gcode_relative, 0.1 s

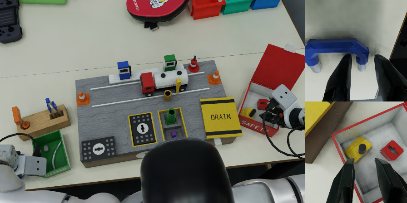R 263 -326 83, 55 34 -76, 53 -85 1, 26. L 198 415 15, 0 21 -98, -100 4 1, 26. Camera -55 55 849, 46 -7 -88, -14 -99 0

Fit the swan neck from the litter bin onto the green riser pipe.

T1 G91 G1 X0.0 Y0.0 Z0.0 A0.0 B0.0 C0.0 S25.8
T2 G91 G1 X0.0 Y0.0 Z0.0 A0.0 B-0.2 C0.3 S3.5
